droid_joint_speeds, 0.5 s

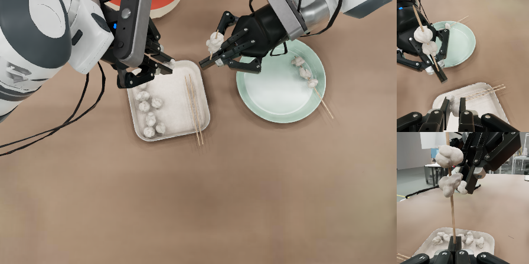R joints 34 31 -1 -129 90 103 -160, 274 -55 98, -46 86 -21, 88 47 0, 3. L joints -49 6 -14 -139 -88 161 117, 249 21 157, -7 -63 -77, -99 12 0, 15. Camera 1 -1 858, 19 -5 -98, 0 -100 5

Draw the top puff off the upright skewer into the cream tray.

[0.00, 0.00, 0.00, 0.00, 0.00, 0.00, 0.00, 1.00, -0.01, 0.36, 0.03, 0.12, -0.26, 0.06, 0.45, 0.95]
